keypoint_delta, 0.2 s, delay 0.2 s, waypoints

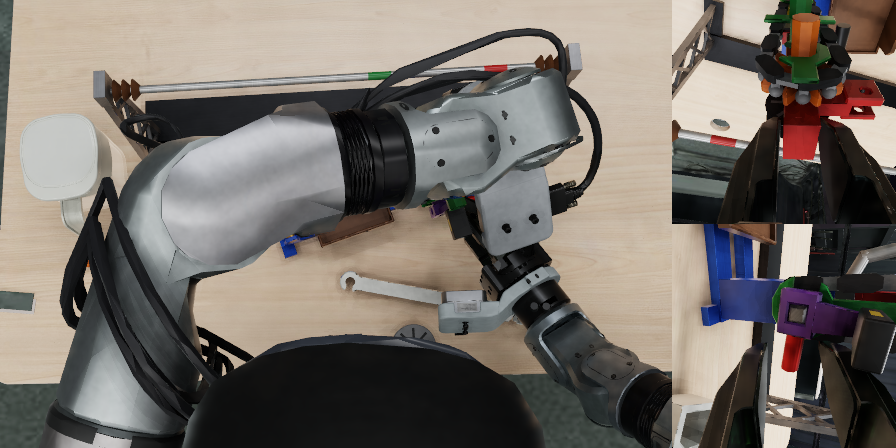R 133 744 150, -50 30 81, -11 -95 28, 27. L 97 590 186, -8 96 25, -95 0 -33, 20. Camera 821, 0 98 18, 100 0 0

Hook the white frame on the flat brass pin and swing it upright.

R512494486500504500499495502 L499500502519500507481501493
